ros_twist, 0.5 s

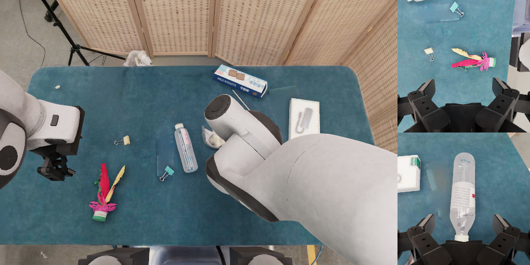R 348 -254 126, -15 -51 -85, -96 28 0, 85. L 320 254 313, -2 -1 -100, -100 0 2, 85. Camera 151 -47 873, 37 0 -93, -1 -100 0

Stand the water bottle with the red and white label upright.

right_twist: {linear: {x: 0.005, y: -0.001, z: -0.026}, angular: {x: -0.09, y: 0.01, z: -0.03}}
right_gripper: {position: 0.085}
left_twist: {linear: {x: 0.000, y: 0.000, z: 0.000}, angular: {x: 0.00, y: 0.00, z: 0.00}}
left_gripper: {position: 0.085}
